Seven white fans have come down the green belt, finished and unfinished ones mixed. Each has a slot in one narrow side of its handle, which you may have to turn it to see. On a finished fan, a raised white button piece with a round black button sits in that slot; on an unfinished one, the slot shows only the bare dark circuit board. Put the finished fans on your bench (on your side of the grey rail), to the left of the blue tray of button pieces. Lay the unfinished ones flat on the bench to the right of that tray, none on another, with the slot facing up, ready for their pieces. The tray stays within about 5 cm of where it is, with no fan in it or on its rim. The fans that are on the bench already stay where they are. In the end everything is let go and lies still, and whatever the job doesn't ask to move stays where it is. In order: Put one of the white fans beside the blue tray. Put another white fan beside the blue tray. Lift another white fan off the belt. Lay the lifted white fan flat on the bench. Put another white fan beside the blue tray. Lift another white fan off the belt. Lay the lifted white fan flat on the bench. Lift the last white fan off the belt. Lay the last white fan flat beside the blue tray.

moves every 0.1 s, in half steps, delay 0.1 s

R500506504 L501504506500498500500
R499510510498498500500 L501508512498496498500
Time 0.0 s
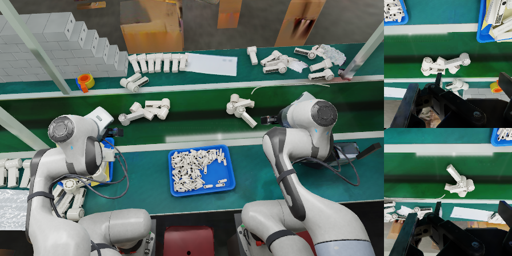C559 R587700376499586551400503493088e582661226 L415705363497588547400499495088e438661216

R497538536492490497500 L506528545495482493500
R494564562488484495500 L509546577491468489500
R489602597483474492500 L515576622484452482500
R489630623475470490500 L520598654478442478500
R489646640471466487500 L520608681472436473500
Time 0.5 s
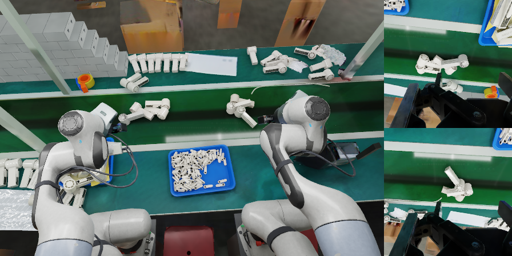C559 R585712385496589546401504484088e584652238 L418713373495590543403506475088e438652230

R492652650469464485500 L518612694470432471500
R496648658469464485478 L517614704471432469500
R495646660469462485478 L519612707473430469500
R495644662469464485480 L521610705475430468500
R491644662471464487495 L522608703477430468500
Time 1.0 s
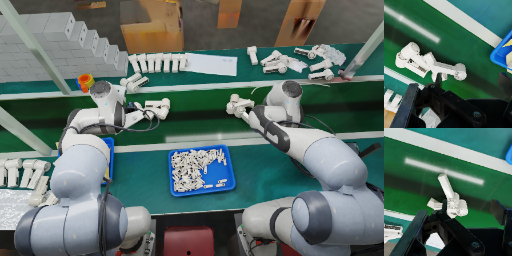C559 R583740408496596527408507461066e584637280 L421734404495597525425513435088e436637274

R489644664471464487500 L520604699477430470490
R489644662473464487500 L518604694476430472490
R490636654473466487500 L517604692474432474491
R489628642475468490500 L517604692474432476500
R487598615478474494500 L519602690474434476500
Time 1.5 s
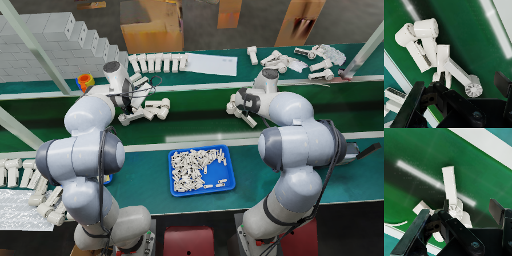C559 R582767433501600509420506440066e574644321 L425754435507599511463513408078e427647315

R486572591484480497500 L521602687476434476500
R491536559490488501500 L519588666480444480500
R495510536494494503500 L519574644484452480500
R497492516497498506500 L516548606487466485500
R495486506497498506500 L513524574493478489500
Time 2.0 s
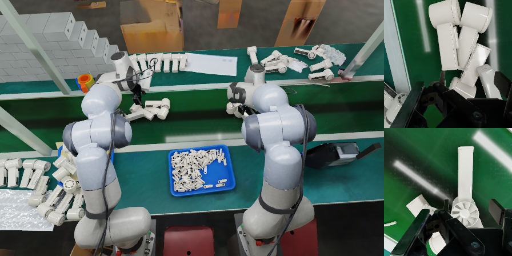C559 R581779444505600503425506434066e569655339 L428771459516599503496504400078e423668341

R494486501497498508500 L510502545497488494500
R494488499497498508500 L510488525498492496500
R496490500 L509482513498494498500
R498492500 L507484507
R498496498 L508488505
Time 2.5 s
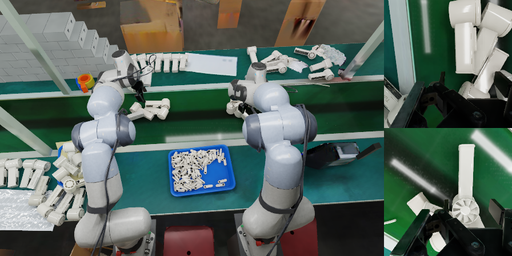C559 R580777445502600502426503433066e569655339 L428773466518598503502503400078e423678348

R496498496 L508492503
R496498496 L506494503
R498498496 L504496504
hold
hold
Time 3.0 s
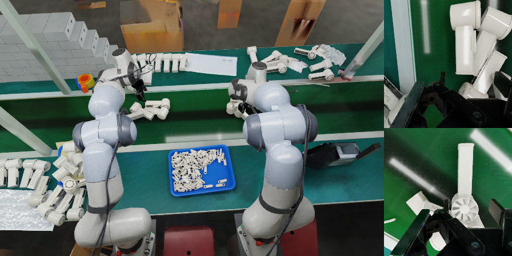C559 R580777445501600502426502433066e570655339 L429772466518598502504502400078e424678348

L500504502
R500502496 L500504500
R500502496 L500502500
hold
hold
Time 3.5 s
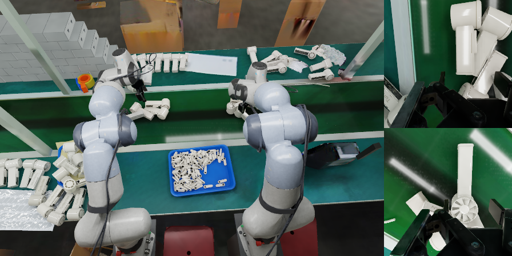C559 R580777445501600502426502433066e570655339 L429772466519598502504501400078e424679348

hold
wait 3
R510508499498502498500 L500508504502498502500
R520514496494504497500 L499516508504494504500
R522534496490504497500 L503536508502494504500
R524552498488504495500 L505554511
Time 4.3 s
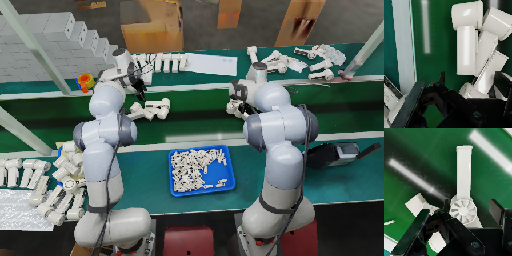C559 R580777444501600501426501433066e570655339 L429773467518598503505502400078e424679348

R522568502488502495500 L509568507498498502500
R516580505489500493500 L509574507496500502500
R513582507489500493500 L509574507
R511580509489498493500 L507570507498500500500
R509568511491498493500 L508560505
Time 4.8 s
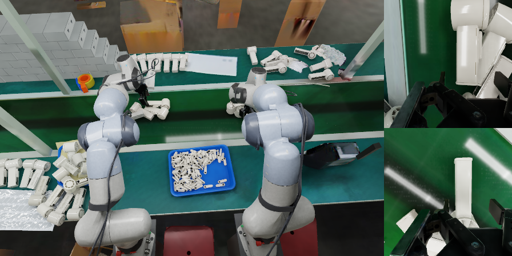C559 R583787440503600494425498434066e570659343 L431784466519598500506498400078e425685351

R507556509492500495500 L506548501500500500500
R505536512 L504528502
R505522514 L502512502
R505512516 L501502506
R505510516 L499498506
